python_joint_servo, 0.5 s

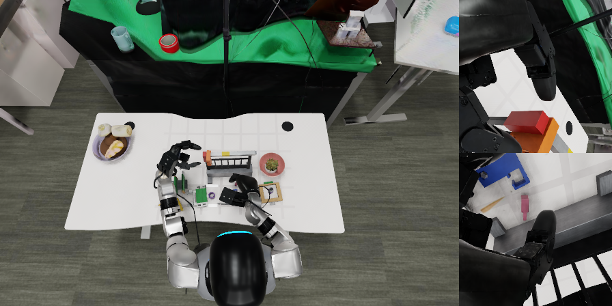R joints -13 -13 37 -6 -40 48 7, 294 -17 70, -1 52 -85, 100 8 4, 64, tips -10 50 129, -5 127 127, -44 50 62. L joints -38 17 14 30 8 13 -35, 396 104 229, -4 -98 -19, -98 8 -19, 47, tips -16 -58 127, -17 -116 126, -52 -47 58. Camera 1 3 1077, 42 -2 -91, -8 -100 -2
right.servo_j([-0.233, -0.223, 0.650, -0.112, -0.703, 0.842, 0.115])
right.gripper.move(0.064)
right.move_thumb(-0.010, 0.050, 0.129)
right.move_index(-0.005, 0.127, 0.127)
right.move_middle(-0.044, 0.050, 0.062)
left.servo_j([-0.670, 0.299, 0.244, 0.527, 0.148, 0.226, -0.609])
left.gripper.move(0.047)
left.move_thumb(-0.016, -0.058, 0.127)
left.move_index(-0.017, -0.116, 0.126)
left.move_middle(-0.052, -0.047, 0.058)

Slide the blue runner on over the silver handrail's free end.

right.servo_j([-0.258, -0.204, 0.740, -0.046, -0.821, 0.983, 0.107])
right.gripper.move(0.061)
left.servo_j([-0.667, 0.299, 0.244, 0.527, 0.148, 0.225, -0.609])
left.gripper.move(0.053)
left.move_thumb(-0.016, -0.059, 0.127)
